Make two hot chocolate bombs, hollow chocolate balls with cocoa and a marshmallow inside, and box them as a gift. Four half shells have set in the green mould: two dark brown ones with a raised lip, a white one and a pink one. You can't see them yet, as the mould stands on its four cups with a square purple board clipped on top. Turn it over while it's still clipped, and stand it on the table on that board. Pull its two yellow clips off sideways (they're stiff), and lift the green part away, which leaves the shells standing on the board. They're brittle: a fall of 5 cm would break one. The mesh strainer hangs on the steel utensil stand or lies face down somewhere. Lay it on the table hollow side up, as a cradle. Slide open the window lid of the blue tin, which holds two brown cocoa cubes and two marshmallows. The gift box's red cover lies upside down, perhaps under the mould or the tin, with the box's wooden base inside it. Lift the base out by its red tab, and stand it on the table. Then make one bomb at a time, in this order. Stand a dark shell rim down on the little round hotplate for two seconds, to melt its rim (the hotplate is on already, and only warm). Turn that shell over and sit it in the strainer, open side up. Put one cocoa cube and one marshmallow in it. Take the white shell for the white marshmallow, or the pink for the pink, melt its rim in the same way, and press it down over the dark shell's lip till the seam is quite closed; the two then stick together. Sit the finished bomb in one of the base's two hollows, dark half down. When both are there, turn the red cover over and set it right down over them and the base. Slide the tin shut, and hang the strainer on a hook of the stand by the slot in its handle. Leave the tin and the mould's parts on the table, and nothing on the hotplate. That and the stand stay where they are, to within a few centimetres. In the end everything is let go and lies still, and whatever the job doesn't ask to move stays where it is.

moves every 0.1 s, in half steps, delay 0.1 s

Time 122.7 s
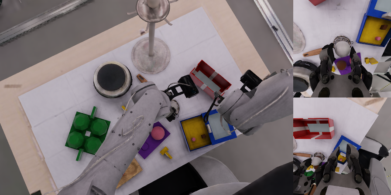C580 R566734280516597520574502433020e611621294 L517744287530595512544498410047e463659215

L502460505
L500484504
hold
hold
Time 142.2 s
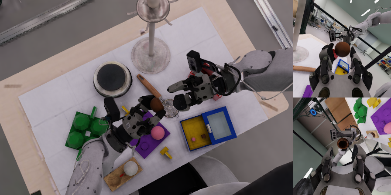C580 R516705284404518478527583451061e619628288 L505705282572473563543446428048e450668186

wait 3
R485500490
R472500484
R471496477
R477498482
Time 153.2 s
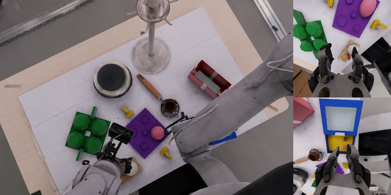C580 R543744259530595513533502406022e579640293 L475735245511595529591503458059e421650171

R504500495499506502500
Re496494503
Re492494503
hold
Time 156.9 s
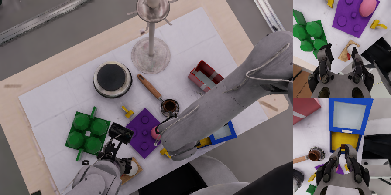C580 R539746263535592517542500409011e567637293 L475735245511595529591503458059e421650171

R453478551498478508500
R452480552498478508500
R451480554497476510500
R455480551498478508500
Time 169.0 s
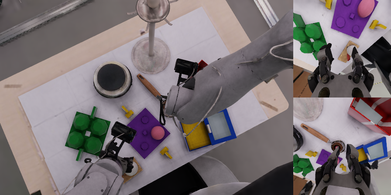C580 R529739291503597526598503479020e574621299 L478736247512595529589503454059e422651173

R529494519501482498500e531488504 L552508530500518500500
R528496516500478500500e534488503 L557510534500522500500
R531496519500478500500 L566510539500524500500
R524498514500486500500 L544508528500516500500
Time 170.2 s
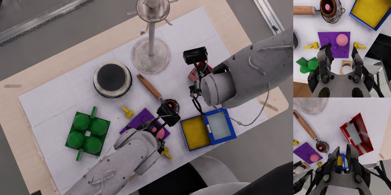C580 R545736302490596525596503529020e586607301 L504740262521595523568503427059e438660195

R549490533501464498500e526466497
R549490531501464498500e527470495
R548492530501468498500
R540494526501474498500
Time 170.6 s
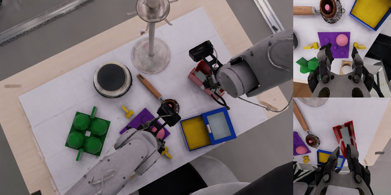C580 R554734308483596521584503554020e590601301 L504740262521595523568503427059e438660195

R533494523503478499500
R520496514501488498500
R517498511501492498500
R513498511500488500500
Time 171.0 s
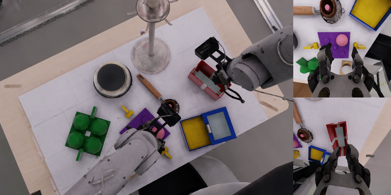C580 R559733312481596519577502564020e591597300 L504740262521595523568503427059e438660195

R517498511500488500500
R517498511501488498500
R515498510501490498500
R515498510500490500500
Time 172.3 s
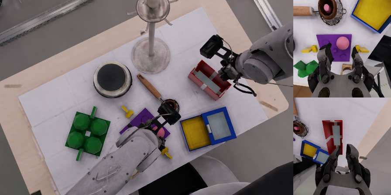C580 R564732315478596517567502574020e592595300 L505746264521595523568503427059e441661196

L510532507
L505526503
L504518500
L505518503
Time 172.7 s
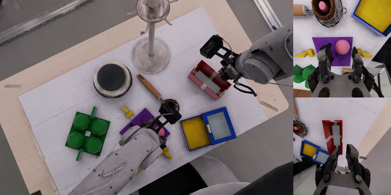C580 R564732315478596517567502574020e592595300 L506751264521595523568503427059e444662197

L504512502500500500495
L502504501500500500495
L500500500500500500490
L500500500500500500490
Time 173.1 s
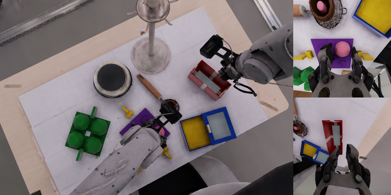C580 R564732315478596517567502574020e592595300 L506753265521595523568503427054e445663198

L500500500500500500490
L500500500500500500490
L500500500500500500490
L500500500500500500495
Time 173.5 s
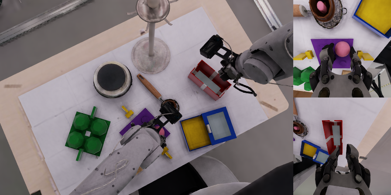C580 R564732315478596517567502574020e592595300 L506753265521595523568503427046e445663198

L500500500500500500495
L500494500500500500495
L500486500500500500505
L500472500
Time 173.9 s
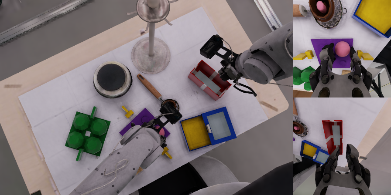C580 R564732315478596517567502574020e592595300 L506752265521595523568503427046e445663198

L499464502
L498476504
L498492504
hold
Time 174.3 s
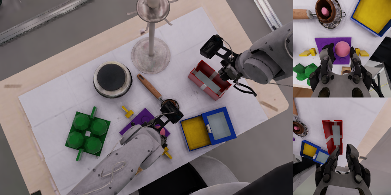C580 R564732315478596517567502574020e592595300 L506747265521595523568503427046e443662198

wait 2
L481486522500492500500
L464474542500486500500
L466476541502488501500
L467474540500488500500
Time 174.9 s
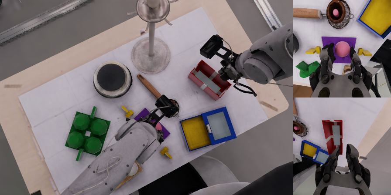C580 R564732315478596517567502574020e592595300 L503745268520595523571502430046e442661198

L462470541500484500500
L453464555502482501500
L456466550500482500500
L455464551500482500500
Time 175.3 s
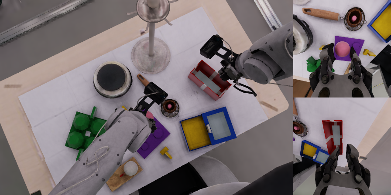C580 R564732315478596517567502574020e592595300 L495738278517595526579502439046e440659201

L457464552502482501500
L458466555502482501500
L458468553500484500500
L458468555500484500500e508494520
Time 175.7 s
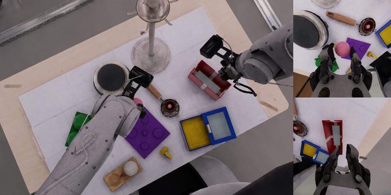C580 R564732315478596517567502574020e592595300 L487733286514595527585502448046e439656204

L457472557502482501500e510494520
L457478557503482499500
L456480554500482500500
L455490556500482500500
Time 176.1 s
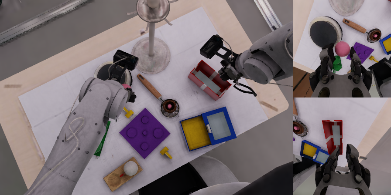C580 R564732315478596517567502574020e592595300 L478727297510595529591503459046e441655209

L456500559500482500500
L456508554500484500500
L470524539500486500500
L482538523500488500500
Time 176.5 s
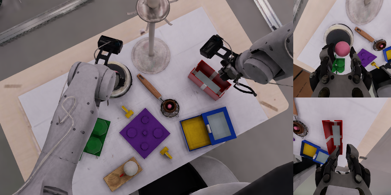C580 R564732315478596517567502574020e592595300 L468728309506595530596503472046e445651216

L494534508500494500500
L498524504
L502524501
L501520498
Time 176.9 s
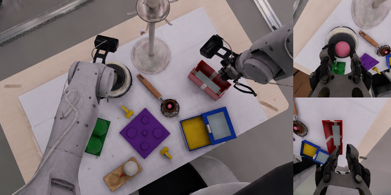C580 R564732315478596517567502574020e592595300 L466734311505595531597503476046e449651219

L501514498
L503508499500500500514
L502508496500500500509
L502506496500500500505
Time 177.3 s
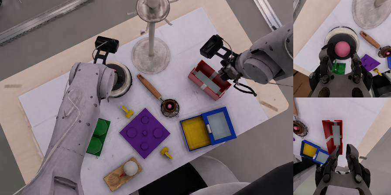C580 R564732315478596517567502574020e592595300 L466736311505595531597502476052e450651220

hold
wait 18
L501500498500500500495
L501500498500500500495
L501502498498500499490
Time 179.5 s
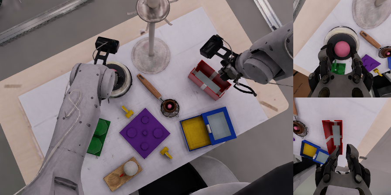C580 R564732315478596517567502574020e592595300 L466736311505595531597503476053e450651219

L501502498498500499490
L503502499498500499490
L504502497498500499490
L504502497498502499495
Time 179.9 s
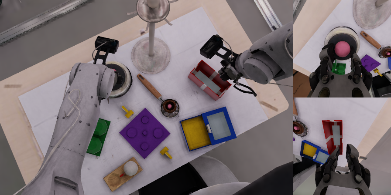C580 R564732315478596517567502574020e592595300 L465736311505595531597503477047e450651220

L504502497498502499495
L504482497500500500495
L504462497500500500505
L501468503
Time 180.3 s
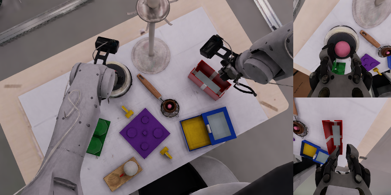C580 R564732315478596517567502574020e592595300 L466734311505595530597503476047e449651219

L499484506
L499494502
L499496502
L499496502
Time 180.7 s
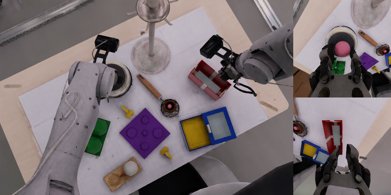C580 R564732315478596517567502574020e592595300 L466732311505595531597503476047e448651218

L499496502
L499496502
L499496502
L499496502
L499496502
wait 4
L524488487498510499500
L547478472499520497500
L553482470501522498500
L550486466498522499500
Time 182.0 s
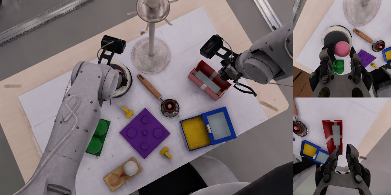C580 R564732315478596517567502574020e592595300 L470728309508595530595502470047e446651217

L556482463498524499500
L562478464499526497500
L544488473499518497500
L543502472501516498500
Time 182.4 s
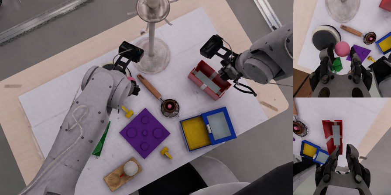C580 R564732315478596517567502574020e592595300 L482724302514595528589501454047e444653214

L553512464500522500500
L565516458498526499500
L546510474498518499500
L544520475499518497500
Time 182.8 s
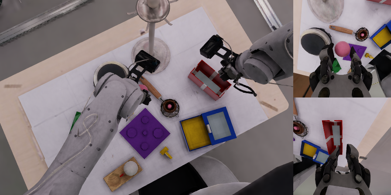C580 R564732315478596517567502574020e592595300 L492726295518595525581500442047e445654212

L548534470501524498500
L555542465498524499500
L539532475498516499500
L532526480498514499500
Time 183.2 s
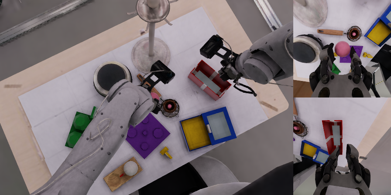C580 R564732315478596517567502574020e592595300 L501731290523595522572499430047e447656212

L529526481500514500500
L529524481500514500500
L523520485498512499500
L519516489498508499500
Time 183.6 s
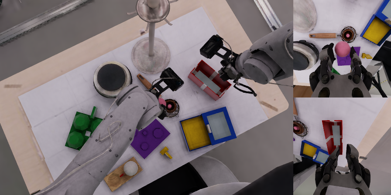C580 R564732315478596517567502574020e592595300 L506735287525595520566498425047e449657212

L515512492500506500500
L515510492500506500500
L513510491500506500500
L513512491500506500500
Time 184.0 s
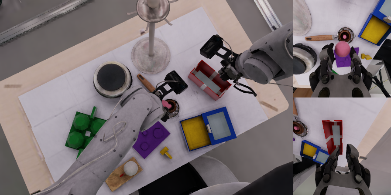C580 R564732315478596517567502574020e592595300 L509738286526595518562498421047e451657213

L513512491500506500500
L510508494
L506504496
L504504497
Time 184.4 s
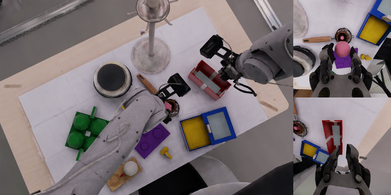C580 R564732315478596517567502574020e592595300 L511739284526595517560498420047e452658213

L503504499
L503502499
hold
hold
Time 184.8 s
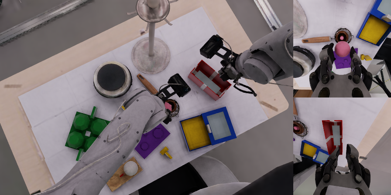C580 R564732315478596517567502574020e592595300 L511740284526595517560498420047e453658213

L513508511
L523516518
L524516519
L519518516
L513516511
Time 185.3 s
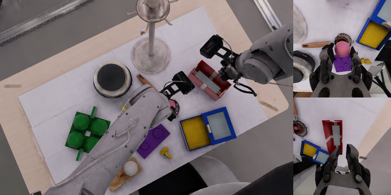C580 R564732315478596517567502574020e592595300 L515742287527595517559498420047e457658216

L508516506
L503514504
L500512500
L501510498
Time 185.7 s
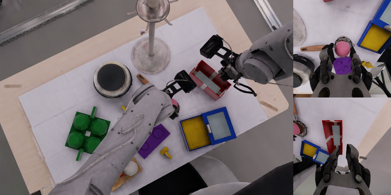C580 R564732315478596517567502574020e592595300 L517745289526595517559498420047e461657217

L501510498
L503508499
L501508498
L501508498
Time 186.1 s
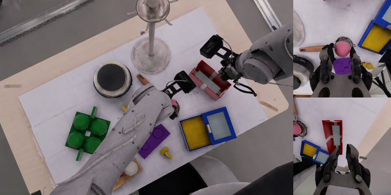C580 R564732315478596517567502574020e592595300 L517747289526595517560498420047e462657217

L501508498
L501508498
L502506496
L500508496
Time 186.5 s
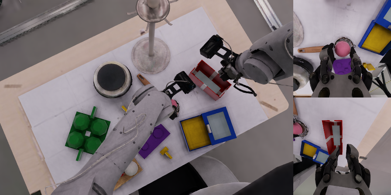C580 R564732315478596517567502574020e592595300 L517748289526595517559498420047e462658217

L499508493
L499508493
L500506496
L500504496
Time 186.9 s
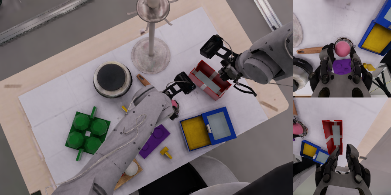C580 R564732315478596517567502574020e592595300 L517749288526595517559498420047e463658217

L500504496
L499502497
L500500500
L500496500
L500492500
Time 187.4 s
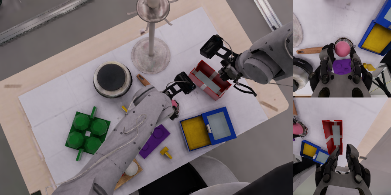C580 R564732315478596517567502574020e592595300 L517748288526595517559498420047e462658217

L500482500
L499472502
L498456504
L498442504
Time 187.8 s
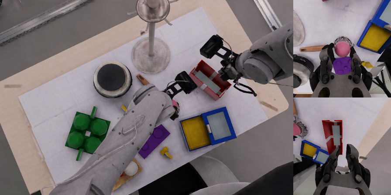C580 R564732315478596517567502574020e592595300 L517744288526595517559498419047e461657217

L500460504
L501486503
hold
hold
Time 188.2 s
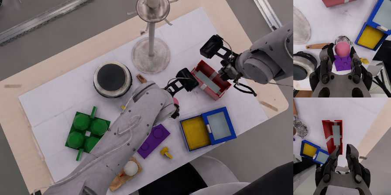C580 R564732315478596517567502574020e592595300 L517738288526595517559498419047e457657216

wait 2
L482488478
L466478456500502500500
L469482463
L471478464
L466470455
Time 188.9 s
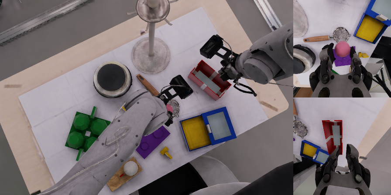C580 R564732315478596517567502574020e592595300 L512735281526595517559498419047e449658211

L460468449
L462470450502502501500
L460470449
L460472449
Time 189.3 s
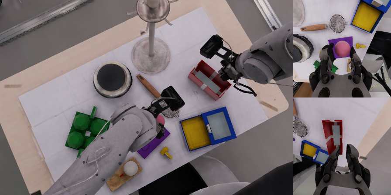C580 R564732315478596517567502574020e592595300 L504729271526595517558499419047e438657202

L459476447
L458480444502502501500
L456482445
L457488446
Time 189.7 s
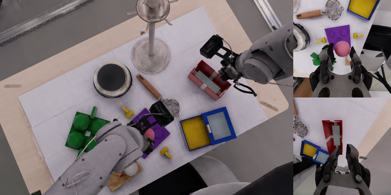C580 R564732315478596517567502574020e592595300 L495724260526595517557500418047e429654191

L457494446
L457498443502502501500
L457504443
L457510441
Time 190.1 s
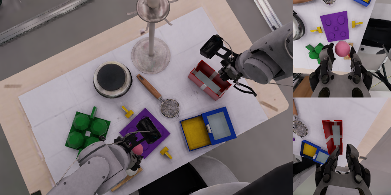C580 R564732315478596517567502574020e592595300 L487723249525595518557501418047e421649180

L457512441
L457516443502502501500
L457520443
L460520445
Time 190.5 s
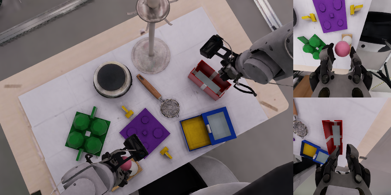C580 R564732315478596517567502574020e592595300 L478725238525595519556502417047e416642169

L476512464
L481508471
L482506473
L480508472499502502500
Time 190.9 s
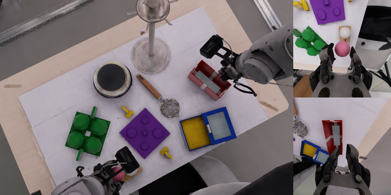C580 R564732315478596517567502574020e592595300 L472728230525595519556502417047e413637162

L486506478
L489506481
L489504486
L491504487
